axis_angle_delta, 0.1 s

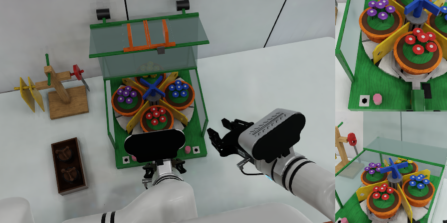R 330 -122 158, 70 31 -64, 41 -91 0, 32. L 307 5 70, 50 -3 -87, -5 -100 1, 30. Camera 103 35 782, 42 -8 -90, -19 -98 0

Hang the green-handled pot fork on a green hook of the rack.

right gripper: 3.2
left position: 1.3 0.0 -0.9; rotation: 0.02 -0.98 -0.21 2.5; gripper: 3.1
